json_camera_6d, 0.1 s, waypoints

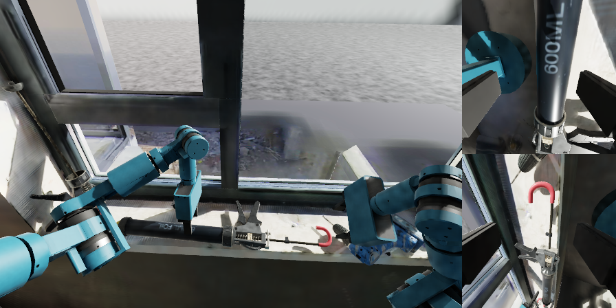R 302 188 608, -12 49 86, -12 85 -51, 71. L -129 219 714, -3 90 44, 9 -43 90, 72. Base. Camera 708, 1 -81 -59
{"right": {"position": [0.302, 0.188, 0.608], "rotation": [0.985, 0.166, 0.047, -0.120, 0.854, -0.505], "gripper": 0.071}, "left": {"position": [-0.129, 0.219, 0.714], "rotation": [-0.995, -0.065, 0.071, 0.092, -0.433, 0.897], "gripper": 0.072}, "base": [0.000, 0.000, 0.000]}

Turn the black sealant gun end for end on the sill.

{"done": true}
